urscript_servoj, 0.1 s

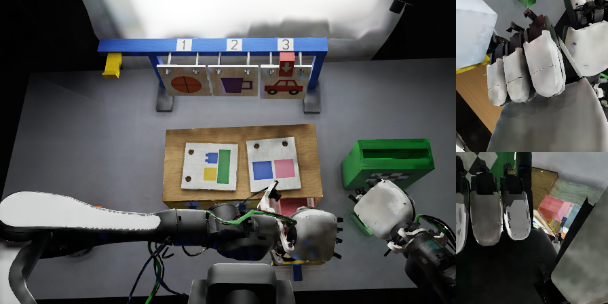R joints -88 -36 31 22 64 -106, 284 -282 67, -4 8 -100, -88 -48 0, 81, tips 36 129 70, 40 21 79, 26 76 4, 40 74 -8, 53 73 -26. L joints 25 -86 46 -5 8 111, 245 -99 79, -31 2 -95, -4 -100 -1, 56, tips 35 -115 73, 35 -33 76, 20 -73 12, 33 -72 -2, 47 -71 -16. Camera 145 -4 862, 35 6 -93, -1 -100 -7
servoj([-1.5341, -0.6206, 0.5437, 0.3850, 1.1153, -1.8433]) # right
rq_move(39) # right
set_thumb([0.036, 0.129, 0.070]) # right
set_index([0.040, 0.021, 0.079]) # right
set_middle([0.026, 0.076, 0.004]) # right
set_ring([0.040, 0.074, -0.008]) # right
set_little([0.053, 0.073, -0.026]) # right
servoj([0.4380, -1.5095, 0.7964, -0.0895, 0.1315, 1.9458]) # left
rq_move(103) # left
set_thumb([0.035, -0.115, 0.073]) # left
set_index([0.035, -0.033, 0.076]) # left
set_middle([0.020, -0.073, 0.012]) # left
set_ring([0.033, -0.072, -0.002]) # left
set_little([0.047, -0.071, -0.016]) # left

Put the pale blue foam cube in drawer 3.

rq_move(26) # right
set_thumb([0.036, 0.128, 0.071]) # right
set_index([0.040, 0.022, 0.079]) # right
servoj([0.4625, -1.5196, 0.8101, -0.1372, 0.1124, 2.0001]) # left
rq_move(222) # left
